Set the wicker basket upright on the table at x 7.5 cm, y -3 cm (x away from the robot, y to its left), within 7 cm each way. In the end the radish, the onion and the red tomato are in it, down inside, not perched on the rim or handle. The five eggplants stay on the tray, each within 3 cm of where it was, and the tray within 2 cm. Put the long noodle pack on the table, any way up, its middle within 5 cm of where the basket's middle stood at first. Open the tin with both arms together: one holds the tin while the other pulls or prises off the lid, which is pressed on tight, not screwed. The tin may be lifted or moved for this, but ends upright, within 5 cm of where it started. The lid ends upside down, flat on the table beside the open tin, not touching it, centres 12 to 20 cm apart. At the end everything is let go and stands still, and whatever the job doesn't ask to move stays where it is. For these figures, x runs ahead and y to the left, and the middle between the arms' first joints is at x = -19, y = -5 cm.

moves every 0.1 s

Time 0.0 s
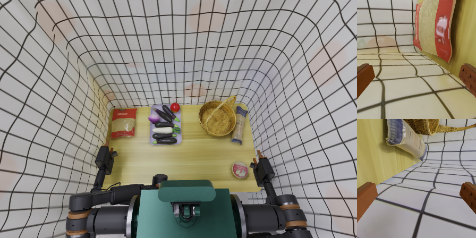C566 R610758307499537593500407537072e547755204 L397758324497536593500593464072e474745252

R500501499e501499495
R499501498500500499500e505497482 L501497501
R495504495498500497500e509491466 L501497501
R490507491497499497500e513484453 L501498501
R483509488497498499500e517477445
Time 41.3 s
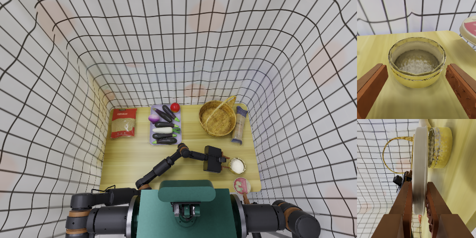C566 R589771257484503599501600497009e585704146 L573773298591540488487500401049e447767265

L471508524499499503500e484503511
L445512547498498507500e472503523
L423507564499498508500e461501532
L409495572500497507500e455497536
L404483570502496507500e453493536
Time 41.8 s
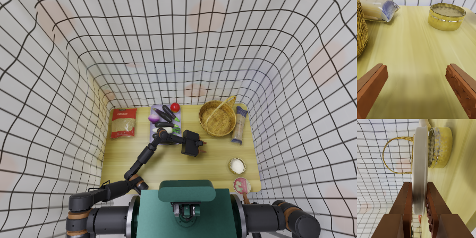C566 R589771257484503599501600497009e585704146 L536774326586551489490495401049e431767277

L409474561503496505500e456490532
L427472546504496503500e465489525
L455481527503497502500e478492515
L483493509e492496506
L497499502
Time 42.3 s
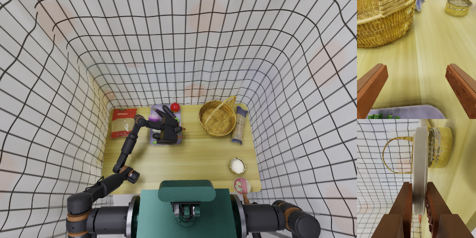C566 R589771257484503599501600497009e585704146 L509765342584555496496499400049e416764287

hold
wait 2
L481506510501499503500e492499503
L436518529501496510500e474496508
L404521540501494514500e462493510
L421512531501494510500e469494508
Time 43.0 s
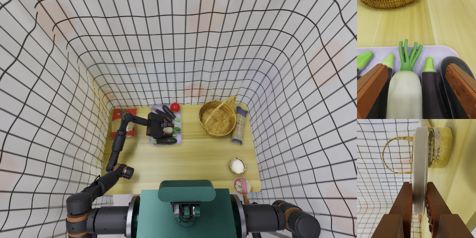C566 R589771257484503599501600497009e585704146 L481771353575566500501500400049e407762290

L467503513500497504500e487497503
L495500502
hold
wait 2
R497500501499499498500e498498500
R489500504499497492500e495496501
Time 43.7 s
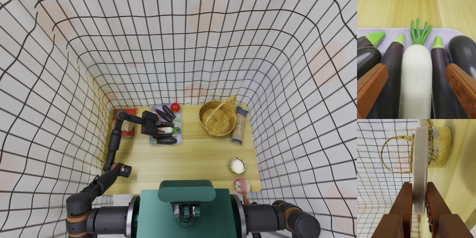C566 R588771257483504598505600496009e584703146 L476772355574568502503499400049e404762290

R480500508499495484500e491495502
R475501510498493478500e487493503
R474500512498491472500e484492504
R477499514499490468500e482491504
R482498515500490466500e482492505
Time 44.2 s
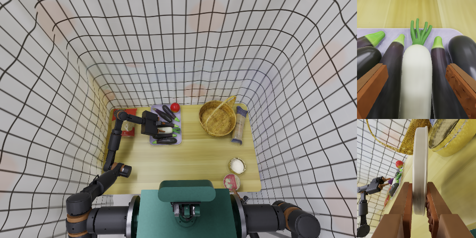C566 R575772263473519594555584499009e577700148 L476772355574568502503500400049e404762290

R489497515500491466500e482491505
R495496514501493468500e483491506
R499495512501494472500e486493505
R501495510501496479500e490495504
R502496506501497488500e494498502
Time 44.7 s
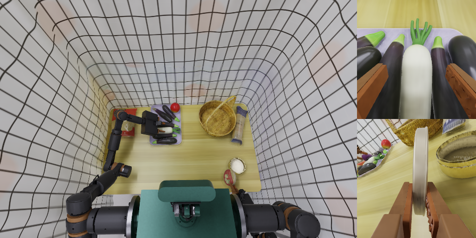C566 R573771269475531592589546509009e569696150 L476772355574568502503500400049e404762290

R501499502500499496500e498499501
hold
hold
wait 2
R498499501501498498500e501502499
R492499503503493492500e504506499
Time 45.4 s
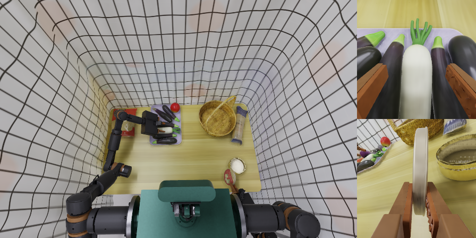C566 R572771270474532591591540512009e569697150 L476772355574568502503500400049e404762290

R485499506506487485500e507513498
R479498508509482478500e509518497
R477498508512478472500e512522498
R476498508515476467500e514526498
R478499509517474463500e515529499
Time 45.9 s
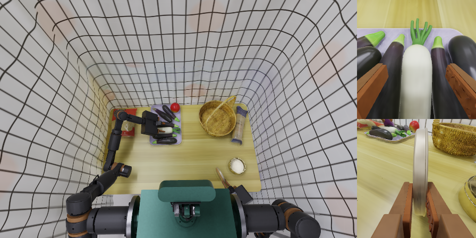C566 R561771273455532583584484552009e575708150 L476772355574568502503500400049e404762290

R481500509519473461500e516533501
R486501509522474460500e517533503
R492502509522475460500e517532505
R497501509521477462500e516531506
R501501510521479465500e515528507
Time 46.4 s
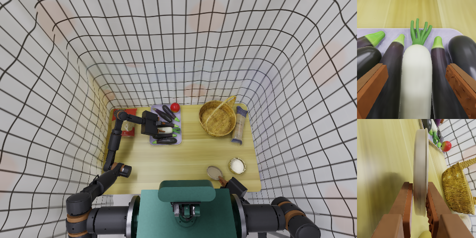C566 R556772278444540572514419556009e584725152 L476772355574568502503500400049e404762290

R504501510518483468500e513525507
R506500509515487474500e511520506
R505499507511490481500e508515505
R504499505506494489500e505510504
R500498502503498497500e502504502
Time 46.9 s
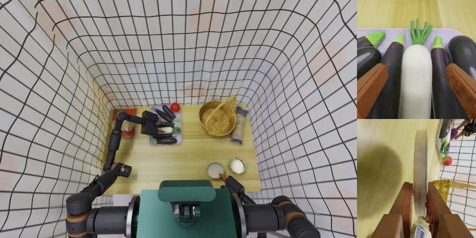C566 R558772281446546570473411537009e588734154 L476772355574568502503500400049e404762290

hold
hold
hold
hold
R500505500
R500510500
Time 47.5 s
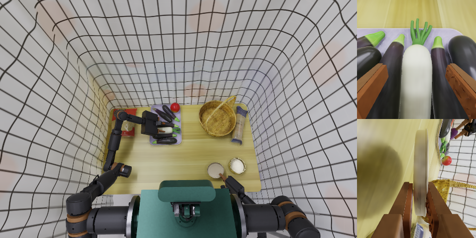C566 R558773281446545571472411536009e589734154 L476772355574568502503500400049e404762290

R500512500
R500512500
R500512500
R500511500
R500508499495500496514
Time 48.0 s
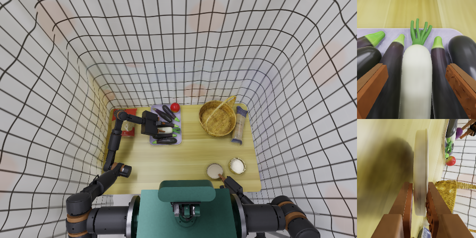C566 R558780281446548570471412538012e589736155 L476772355574568502503500400049e404762290

R500506499490500492511
R500502502490501493524
R500502502490500493518
R503500498495500496510
R505498495
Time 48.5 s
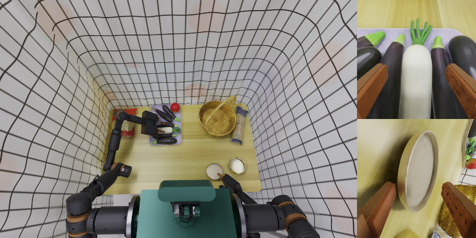C566 R559782280453563561462422550039e575739162 L476772355574568502503500400049e404762290

R507499490
R507497491501500501500
R504498494
R502496496501500501500
R502490497503500502500
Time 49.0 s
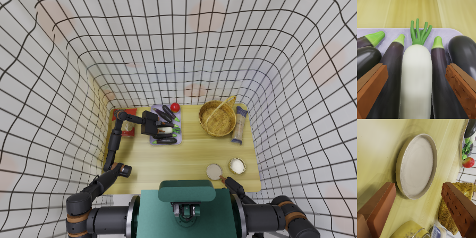C566 R561779277451560563464420548039e581734156 L476772355574568502503500400049e404762290

R503489496504500502500
R503490496504500503500
R503490496503500503500
R503490496503499502500
R502489496503499502533
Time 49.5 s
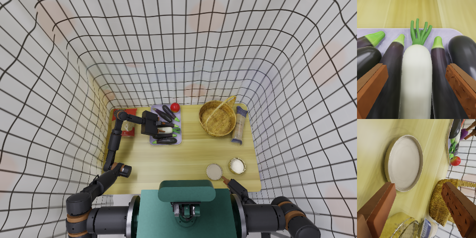C566 R563773275448553567468415542044e590728151 L476772355574568502503500400049e404762290

R502489496503500502533
R501494498502500501523
R500500498500500500511e507497498
hold
hold
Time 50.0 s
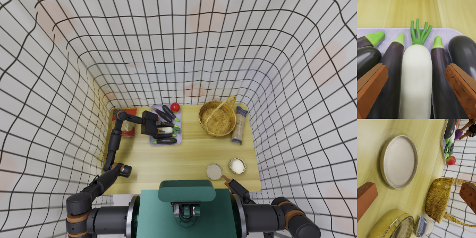C566 R563771275448550569469414540072e595725149 L476772355574568502503500400049e404762290

hold
hold
R499500502500501502500e501502500
R495499507501503507500e496504502
R489497513501506513500e487507505
R486494519501509519500e479510507
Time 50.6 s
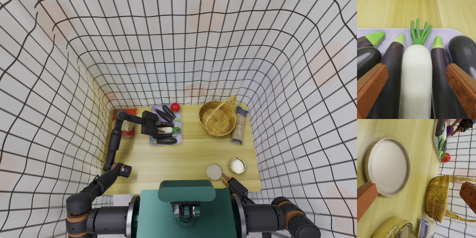C566 R560769279445542573485410541072e591727151 L476772355574568502503500400049e404762290

R486492524502512524500e474512510
R486489529502515527500e470513513
R489487533502516530500e468514516
R494485536502516533500e466515519
R499485536502517534500e465513521
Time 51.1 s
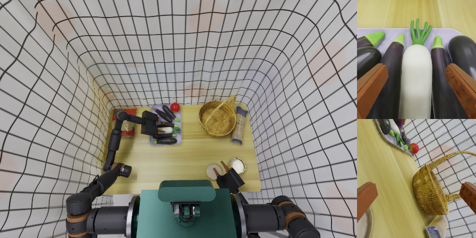C566 R554762296455508589548419532072e575734159 L476772355574568502503500400049e404762290

R503485535502518534500e466509521
R506489532502517532500e469508521
R507492528501515530500e472506520
R508495524500512527500e475504519
R507496519501510522500e480503516
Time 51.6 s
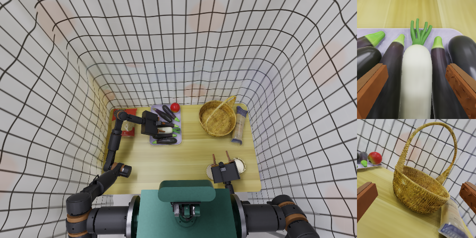C566 R558757311484488598591459510072e560737169 L476772355574568502503500400049e404762290

R505498514501508516500e486502512
R503500508500504509500e492501507
R501501503500501503500e497500502
R500500500
hold
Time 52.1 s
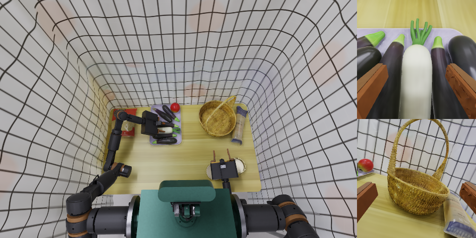C566 R559756314491486599596471505072e556739172 L476772355574568502503500400049e404762290

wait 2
R502498502500501502500e500502501
R509493509501503507500e503508504
R517486516503505513500e507516508
R523480521504507518500e510523512
R526478526504507523500e513529516
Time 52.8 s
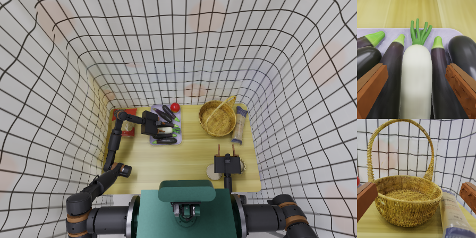C566 R568751322504483598600495495072e559746176 L476772355574568502503500400049e404762290

R525477528505505528500e515533521
R521477529505503532500e517535526
R515480530504500533500e518535530
R506481530503496533500e518534534
R496482529502493533500e519532536
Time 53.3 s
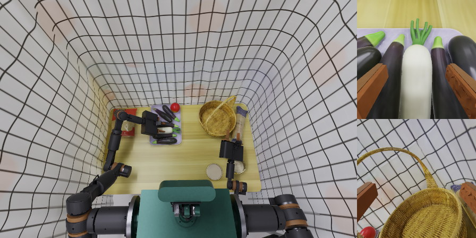C566 R576741338516486598582557495072e568764191 L476772355574568502503500400049e404762290

R487483527501491530500e517528537
R482484523500489526500e516524536
R478485518499488522500e515519532
R479487514498489517500e512514528
R482489509499492512500e509510521
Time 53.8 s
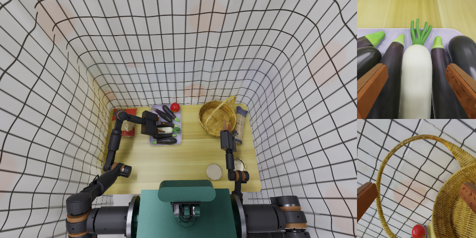C566 R566734349501493600550586506072e575775208 L476772355574568502503500400049e404762290

R489493504500495507500e506506512
R496498501e502502504
hold
hold
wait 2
R503500503499501501500e496499503
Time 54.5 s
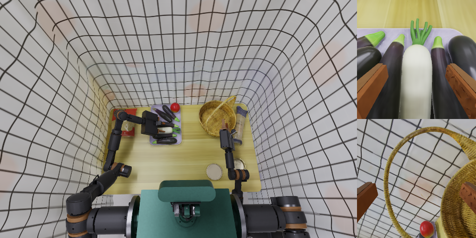C566 R564733349498493600546589507072e576776211 L476772355574568502503500400049e404762290

R510501510496501504500e490499511
R515501517494501508500e485499522
R518500521492500512500e480497530
R514497522492496514500e475494536
R507491520494493516500e473491539
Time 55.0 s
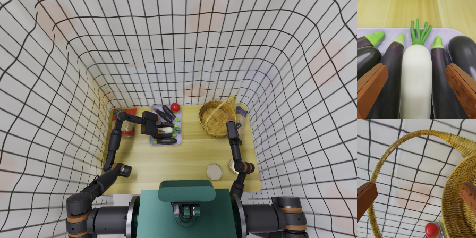C566 R571733359494506600528596496072e566774225 L476772355574568502503500400049e404762290

R500485516495490517500e473488540
R493477511498487516500e474485539
R489473505502487514500e477484533
R488472501504488512500e481485526
R490477499504490509500e486487521
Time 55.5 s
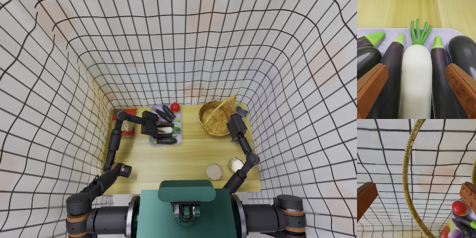C566 R565721362469502595503600499072e554767241 L476772355574568502503500400049e404762290

R494485498503494505500e492492512
R498494499e497497505
hold
hold
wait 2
R500500506
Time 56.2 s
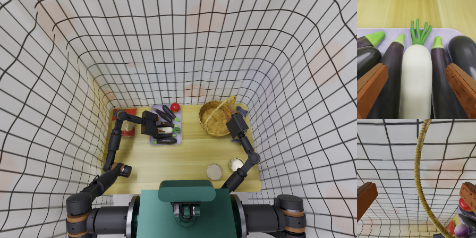C566 R564719362465500594500600500072e552765245 L476772355574568502503500400049e404762290

R500500512
R499499513
R499499512
R499499512
R499499513
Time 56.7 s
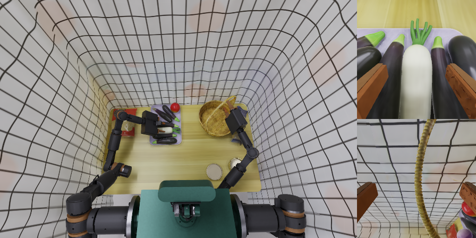C566 R563718369465500594500600500072e553764250 L476772355574568502503500400049e404762290

R497499513
R496499512
R497500507
R497500506
R497500508
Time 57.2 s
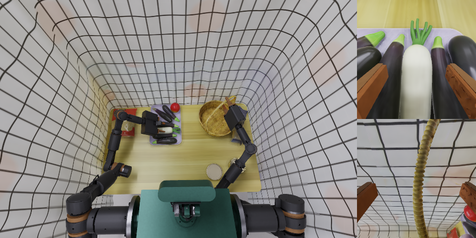C566 R562719374465500594500600500072e553764253 L476772355574568502503500400049e404762290

R497499507
R499499503500500500460
R500499501500500500460
R500500500500500500460
R500500500500500500460
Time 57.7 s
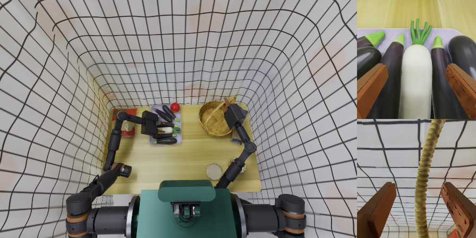C566 R562718376465500594500600500033e553763254 L476772355574568502503500400049e404762290

R500500500500500500461
R500500500500500500472
R500500500500500500484
R500500500500500500492
R500494500500500500492
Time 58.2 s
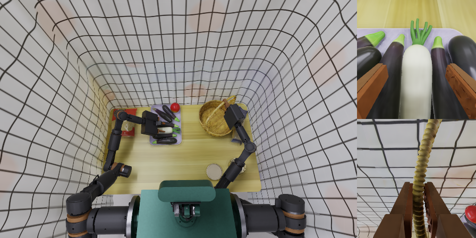C566 R562718376465500594500600500008e553763255 L476772355574568502503500400049e404762290

R500488500500500500492
R500486500
R500486500
R500486500
R500486500
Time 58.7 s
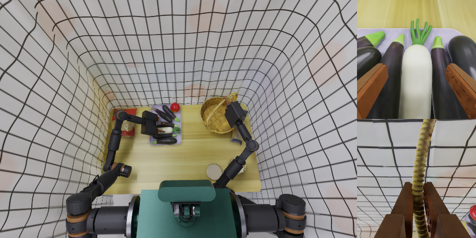C566 R561712376465501594501600500008e552761259 L476772355574568502503500400049e404762290

R500491500
R501497500
hold
hold
R489498488500496501493e501503494
R461493455501487501493e502511476
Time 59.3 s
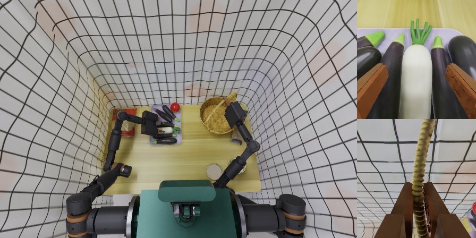C566 R557709370460499591500600501007e552761257 L476772355574568502503500400049e404762290

R430490414502476501493e504518455
R413490380502467500493e506519441
R415492364501464499493e507514438
R434495375501469499493e506508444
R462497417501480499493e505504462
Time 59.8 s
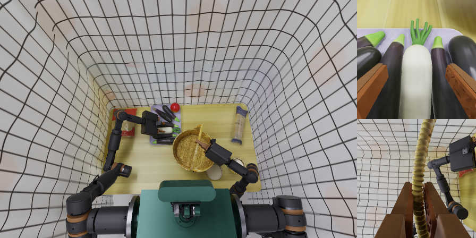C566 R517703308416497554498600503007e555768231 L476772355574568502503500400049e404762290

R488500469499493499493e502501487
R499500496
R500500500
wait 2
R490506499500498500493e499499489
R467520496499494499493e497495466
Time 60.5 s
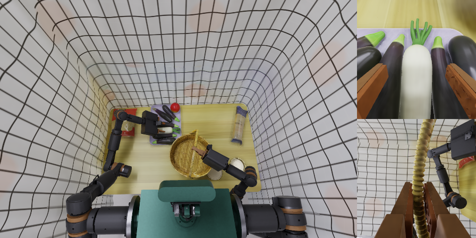C566 R512706303413498549499600503007e555768225 L476772355574568502503500400049e404762290

R450532490497492499493e496491452
R458527488497494499493e498491459
R482513493498497500493e499495483
R497502498
hold
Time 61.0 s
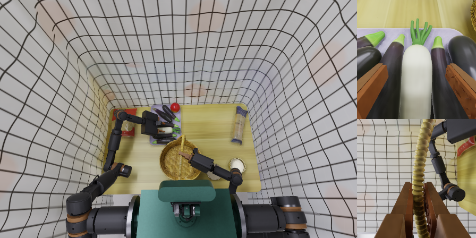C566 R499714300410500543500600500007e555766211 L476772355574568502503500400049e404762290

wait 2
R500504500
R500509500
R500511500
R500511499
R500506499500500499540
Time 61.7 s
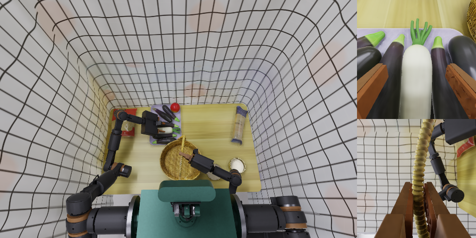C566 R499717300410499544499600500011e557766208 L476772355574568502503500400049e404762290

R500502500500500499540
R500500500500500500540
R500500500500500500540
R505501498500500500534
R509501496499500500522
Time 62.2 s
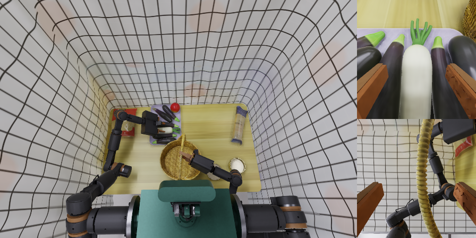C566 R500718299410500543500600500066e558767208 L476772355574568502503500400049e404762290

R506501497499500500511
R506500498
R508500497
R507500497
R506500497
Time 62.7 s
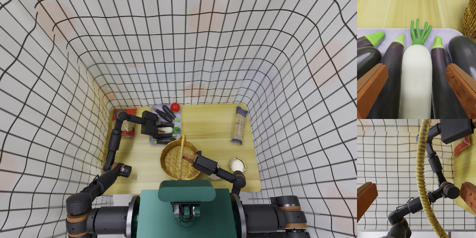C566 R504718298410500543500600500072e560767208 L476772355574568502503500400049e404762290

R506499497
R506499497
R505499498
R505495498
R506491498
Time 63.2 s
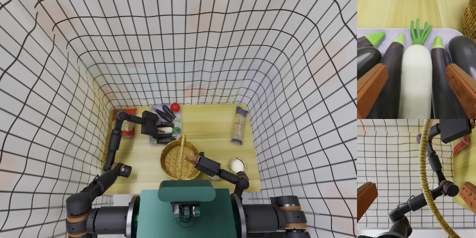C566 R507717296410500543500600500072e560768208 L476772355574568502503500400049e404762290

R505489498
R504488498
R503493500
R501498501
hold
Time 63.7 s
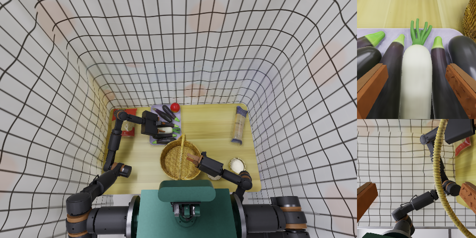C566 R508713296410500543500600500072e558768212 L476772355574568502503500400049e404762290

hold
R500502502500501499500e501500499
R502507509500503497500e501501502
R504515519501505495500e500502506
R507522528501507492500e500502510
R511528535500508489500e499503516
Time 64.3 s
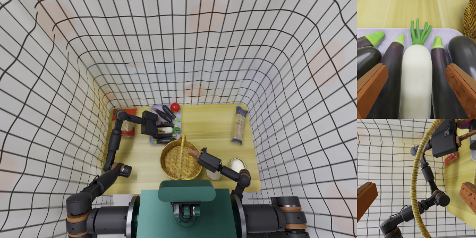C566 R510719303414507550508600500072e558768214 L476772355574568502503500400049e404762290

R515532541500510486500e498503519
R519536546500512484500e499503520
R524538549500512483500e499503521
R531540550500513481500e499502523
R536540550500513479500e499501524
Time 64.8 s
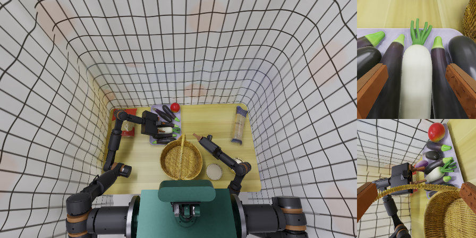C566 R525743332437535569543590494072e558770226 L476772355574568502503500400049e404762290

R541540548499512478500e499501526
R546537546498513477500e499500527
R550534543498512476500e499499527
R552530538497511476500e499498527
R554525534496510477500e499497527
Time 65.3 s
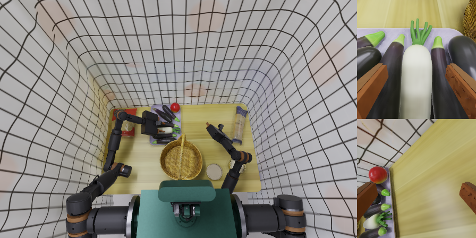C566 R552763356477559577576560476072e557769240 L476772355574568502503500400049e404762290

R554520529496509477500e499496525
R552516524496509478500e499495523
R550512520495507479500e499495522
R546507516495506480500e500494521
R541503512495506482500e500495518
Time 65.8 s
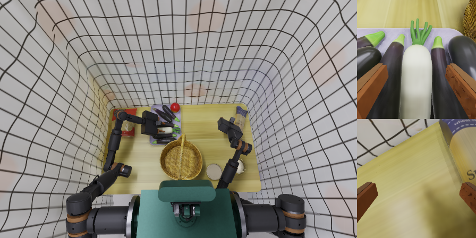C566 R580770367516567572589522460072e557767253 L476772355574568502503500400049e404762290

R536501509495505485500e500495516
R531499507496504487500e499495514
R524498505496502489500e499496511
R516498503497501493500e500497508
R509499502499501496500e500499504
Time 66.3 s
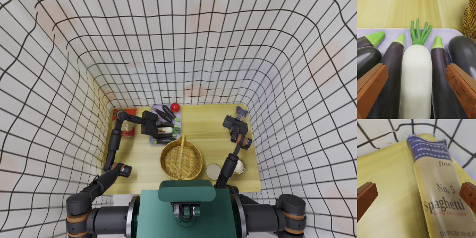C566 R594770370533567566589501454072e556764259 L476772355574568502503500400049e404762290

R503500501e500500501
hold
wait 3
R500505500
R501511500
R501514499
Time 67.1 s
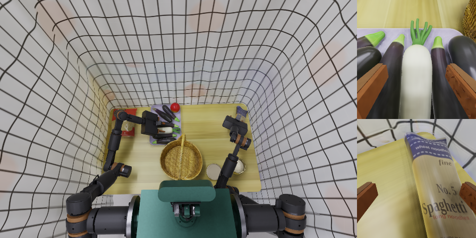C566 R594772370534567566589500454072e557765258 L476772355574568502503500400049e404762290

R501514499
R500512499
R500510499
R500509500
R500509500
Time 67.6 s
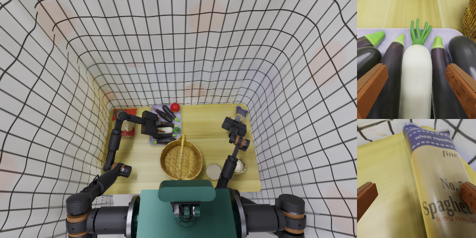C566 R594777371535565567589499455072e558767255 L476772355574568502503500400049e404762290

R494506500
R488504501
R486503501
R484503501
R485503501
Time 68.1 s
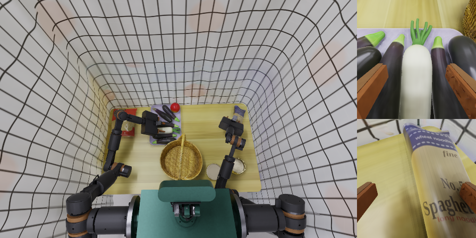C566 R590777372536565567589498455072e556766254 L476772355574568502503500400049e404762290

R485503500
R485503500
R485503501
R485503501501500502500
R484503501
